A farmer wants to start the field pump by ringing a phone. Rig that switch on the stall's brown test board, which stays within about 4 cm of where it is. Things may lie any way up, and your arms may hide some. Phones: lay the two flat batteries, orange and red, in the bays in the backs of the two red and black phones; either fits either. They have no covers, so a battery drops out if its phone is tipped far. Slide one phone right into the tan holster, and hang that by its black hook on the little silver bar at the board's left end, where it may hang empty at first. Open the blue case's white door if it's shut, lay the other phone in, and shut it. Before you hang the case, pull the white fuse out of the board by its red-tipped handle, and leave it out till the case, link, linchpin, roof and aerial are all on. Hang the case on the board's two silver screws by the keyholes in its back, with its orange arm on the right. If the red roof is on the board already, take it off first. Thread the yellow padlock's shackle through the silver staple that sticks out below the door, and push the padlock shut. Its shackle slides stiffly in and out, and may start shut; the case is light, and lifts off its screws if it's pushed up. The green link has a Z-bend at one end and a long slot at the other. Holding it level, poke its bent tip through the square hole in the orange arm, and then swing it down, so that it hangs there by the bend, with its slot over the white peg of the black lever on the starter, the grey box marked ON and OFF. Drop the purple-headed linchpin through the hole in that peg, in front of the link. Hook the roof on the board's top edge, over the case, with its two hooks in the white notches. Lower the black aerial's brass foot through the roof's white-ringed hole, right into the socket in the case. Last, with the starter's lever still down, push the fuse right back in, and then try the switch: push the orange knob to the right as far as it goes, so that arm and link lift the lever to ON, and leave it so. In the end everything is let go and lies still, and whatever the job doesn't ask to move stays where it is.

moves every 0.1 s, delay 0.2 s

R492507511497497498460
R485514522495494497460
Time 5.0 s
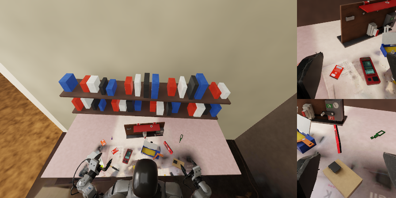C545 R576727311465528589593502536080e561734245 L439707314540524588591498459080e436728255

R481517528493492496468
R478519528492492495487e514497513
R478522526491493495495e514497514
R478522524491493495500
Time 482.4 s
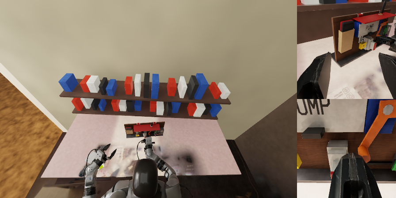C545 R506738370488509599599501512000e548734295 L444713332555504584584499445059e431716248

R508498502
R509498503
R508498502
R507497502
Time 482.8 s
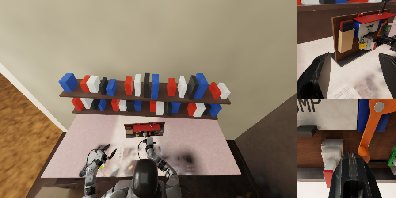C545 R508739371488510599599501512000e550735295 L444713332555504584584499445059e431716248

R507497502
R507498502
R506498502
R505498502
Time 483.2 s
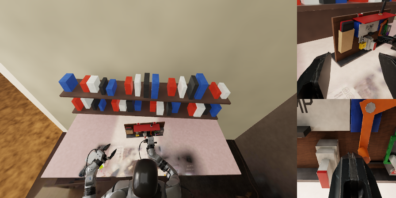C545 R510739371488509599599501512000e551734294 L444713332555504584584499445059e431716248

R503498501
R503498501
R503498501
R503498501
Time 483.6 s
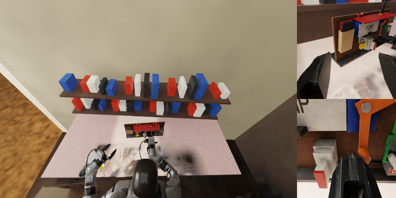C545 R511739371488509599599501512000e552734294 L444713332555504584584499445059e431716248

R502499501
hold
hold
hold
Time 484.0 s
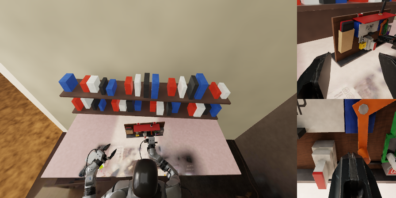C545 R511738371488509599599502512000e552734294 L444713332555504584584499445059e431716248

R502500501
R503500501
R504500501
R503500500
R502500500
R502500500
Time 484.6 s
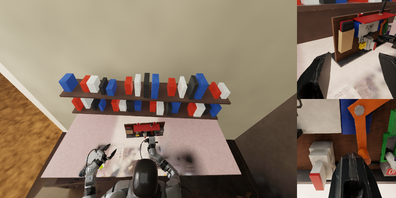C545 R512738371488509599599502511000e552734294 L444713332555504584584499445059e431716248

hold
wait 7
R498500491500500499540
R496499481500500499540
R508496473502498500540
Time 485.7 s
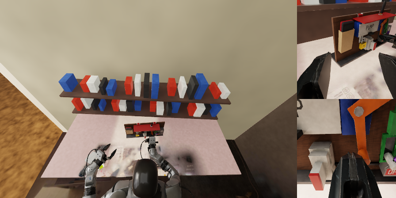C545 R512738371487509599599503513010e554734293 L444713332555504584584499445059e431716248

R522492472504496500530
R515488474505492501516
R509481476505489504505
R518483479504489504500
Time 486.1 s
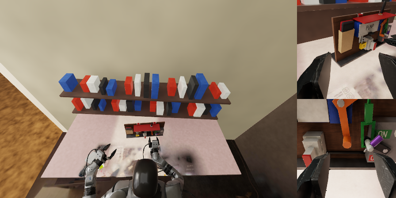C545 R519738363488509599599500512056e561735287 L444713332555504584584499445059e431716248

R526483480504489505500
R514485487503491505500
R514484487503491505500
R520486484502490504500
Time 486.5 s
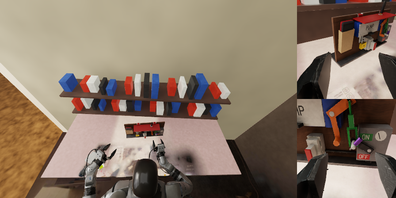C545 R527734355478504597597500522059e572730279 L444713332555504584584499445059e431716248

R529485480501490503500
R516485487502493504500
R517484487502493504500
R522486484501492503500
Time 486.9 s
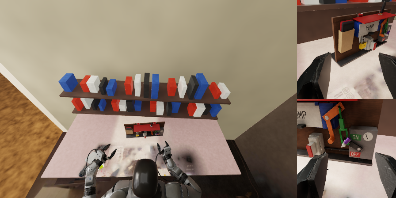C545 R536730349468503595595501532059e581722270 L444713332555504584584499445059e431716248

R531486480500490502500
R519485488502493503500
R522484491502495503500
R527485488501495502500
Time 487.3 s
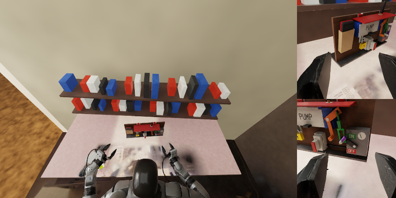C545 R543727343459504591591502541059e586711263 L444713332555504584584499445059e431716248

R536485484500494500500
R525484492502496501500
R526482494503498501500
R530482490502498501500
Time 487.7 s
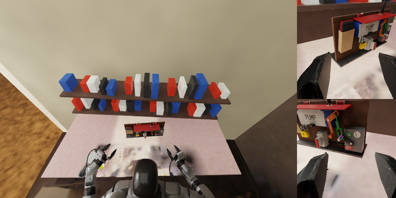C545 R552724337453506588588503547059e588700259 L444713332555504584584499445059e431716248

R536483488
R527481495504500500500
R523482497504500499500
R521486495
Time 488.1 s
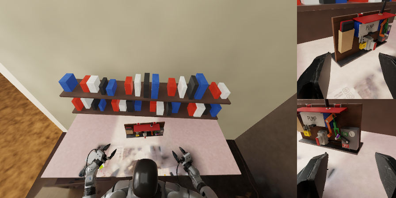C545 R562719332450506586587504550059e588691256 L444713332555504584584499445059e431716248

R522489495
R520490496
R518494496
R516496496
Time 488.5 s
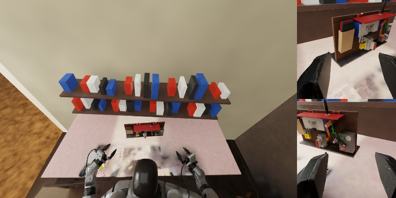C545 R567715330448504585586502552059e587688254 L444713332555504584584499445059e431716248

R515497497
R514498497500502499500
R514499497
R513499497
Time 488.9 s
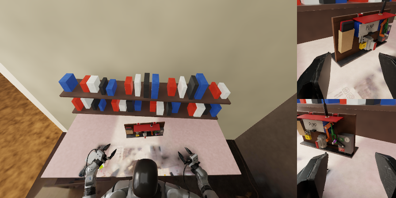C545 R569714329448504585585501552059e586688252 L444713332555504584584499445059e431716248

R513499497
R513499498
R511500499
R510501499
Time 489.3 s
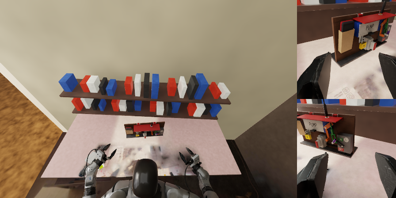C545 R570713328447504585585501553059e586688251 L444713332555504584584499445059e431716248

R509501499
R509501499
R509501499
R506501499
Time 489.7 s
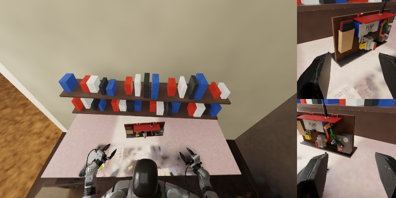C545 R572713328448504585585501552059e586688251 L444713332555504584584499445059e431716248

R503501499
R502501500
hold
hold
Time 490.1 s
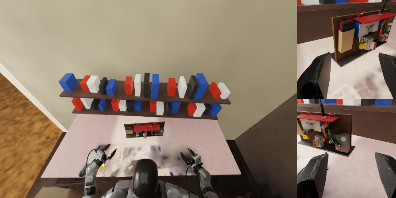C545 R573713328449504586586501551059e586688250 L444713332555504584584499445059e431716248

hold
hold
hold
hold
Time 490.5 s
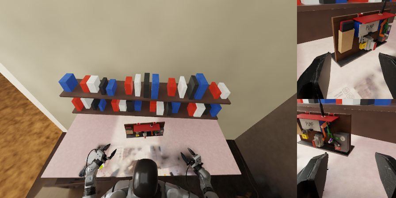C545 R573713328450505586586501550059e586688250 L444713332555504584584499445059e431716248

hold
hold
hold
hold
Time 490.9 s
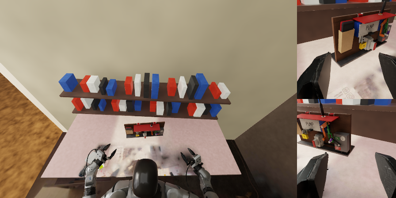C545 R573713328450505586586501550059e586688250 L444713332555504584584499445059e431716248

hold
hold
hold
hold
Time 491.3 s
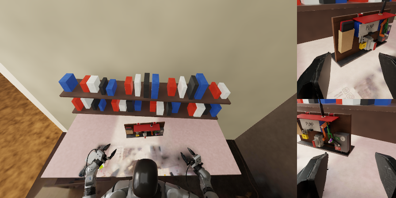C545 R573713328450504586586501550059e586688250 L444713332555504584584499445059e431716248

hold
hold
hold
hold
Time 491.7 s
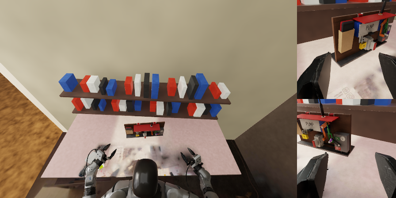C545 R573713328450504586586501550059e586688250 L444713332555504584584499445059e431716248

done
